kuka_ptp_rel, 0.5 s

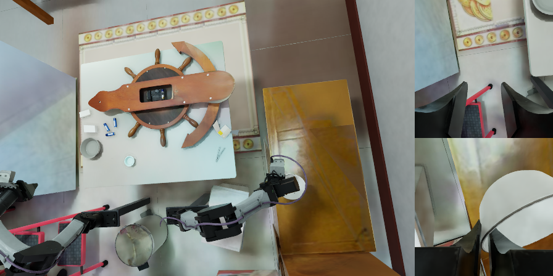R joints -75 125 76 -20 -5 -68, 102 -672 -37, 17 -32 -93, -13 -94 30, 8. L joints 55 70 69 -60 30 60, 207 423 217, 65 6 -76, -15 -97 -20, 44. Camera 231 -523 1059, 12 16 -98, -8 -98 -17

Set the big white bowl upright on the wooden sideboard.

R: PTP_REL {A1 -1.47, A2 15.63, A3 10.55, A4 -1.93, A5 4.16, A6 -11.24}
R: GRIP(0.0)
L: PTP_REL {A1 0.09, A2 0.11, A3 0.10, A4 -0.05, A5 0.04, A6 0.09}
L: GRIP(43.9)
